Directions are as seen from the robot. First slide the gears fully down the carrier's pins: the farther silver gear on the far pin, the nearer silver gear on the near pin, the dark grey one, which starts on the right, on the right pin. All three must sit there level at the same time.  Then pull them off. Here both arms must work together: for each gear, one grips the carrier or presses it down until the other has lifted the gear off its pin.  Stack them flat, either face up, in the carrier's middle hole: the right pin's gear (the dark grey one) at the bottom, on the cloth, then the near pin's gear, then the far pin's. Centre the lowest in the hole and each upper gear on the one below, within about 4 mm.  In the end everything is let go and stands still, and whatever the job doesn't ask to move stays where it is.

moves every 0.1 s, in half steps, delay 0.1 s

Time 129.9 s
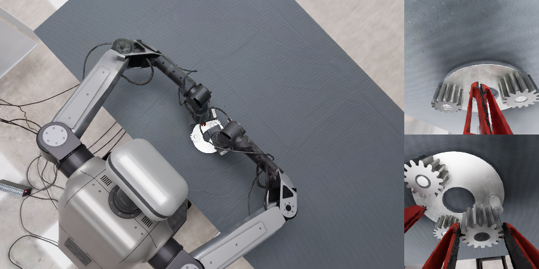C588 R517811252481598491547500412042 L508818271508595469597500526000

R490498516 L494480516
R490500516 L489484520
R489502514 L489488520
R492500509 L491494517
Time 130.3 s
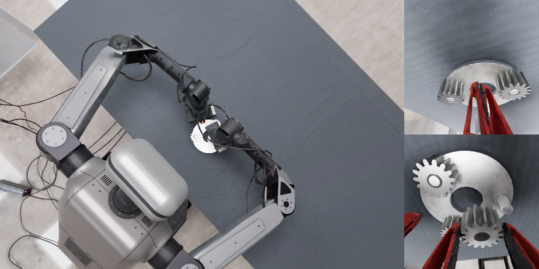C588 R515811255481598491547500412042 L507815273508595469596500527000

R493502506 L492496515
R496506507 L491496513
R494508508 L489496514
R492506502 L493496511
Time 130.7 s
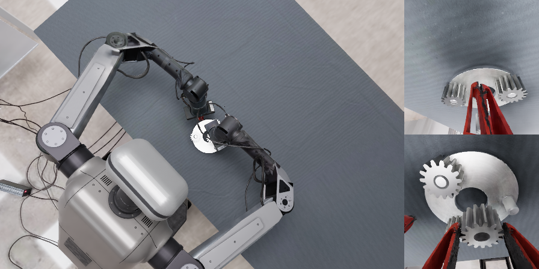C588 R515811256482598491546500411042 L505814276508595470596500527000

R492506502 L495496510
R494508502 L495496510
R494508502 L492498509
R494508502 L492498509
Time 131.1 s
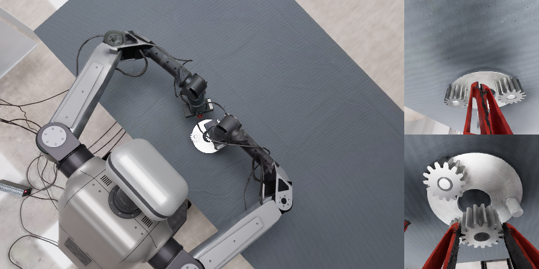C588 R514812257482598491546500411042 L504813278508595470596500527000

R494506502 L494498508
R494506500 L496498507
R494506500 L495498506
R496508499 L495498506
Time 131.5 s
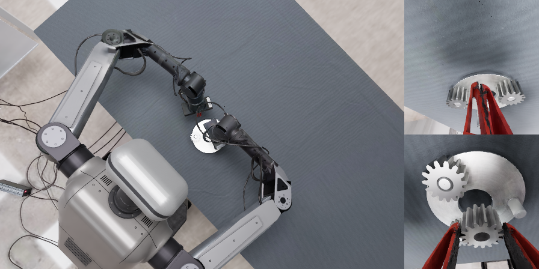C588 R514813257482598491546500411042 L503813279508595470596500527000

R496508501 L495496506
R496506501 L495496506
R494506500 L495498506
R494506500 L497498503
